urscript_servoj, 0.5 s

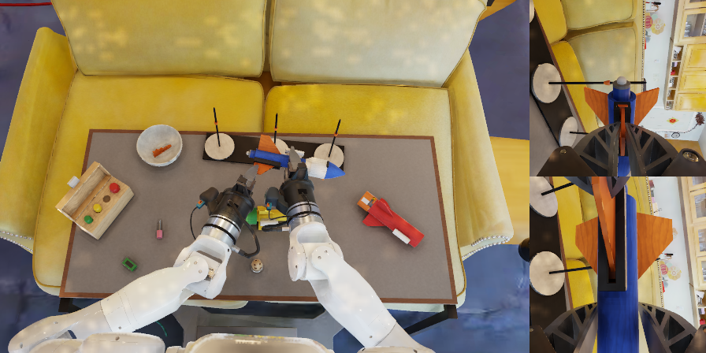R joints -88 -62 50 -116 -61 37 18, 515 -55 385, 94 18 -27, 30 -13 95, 30. L joints 82 -44 -37 -121 -120 -37 8, 474 30 402, 92 -35 -17, 14 -12 98, 3. Camera -14 3 1459, 41 0 -91, 5 -100 2
servoj([-1.5406, -1.0774, 0.8805, -2.0204, -1.0600, 0.6492, 0.3126]) # right
rq_move(160) # right
servoj([1.4364, -0.7708, -0.6480, -2.1129, -2.1009, -0.6470, 0.1399]) # left
rq_move(247) # left

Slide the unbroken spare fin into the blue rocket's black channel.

servoj([-1.5405, -1.0767, 0.8797, -2.0211, -1.0594, 0.6494, 0.3135]) # right
rq_move(255) # right
servoj([1.4448, -0.8180, -0.6491, -2.1038, -2.0489, -0.6480, 0.1736]) # left
rq_move(255) # left
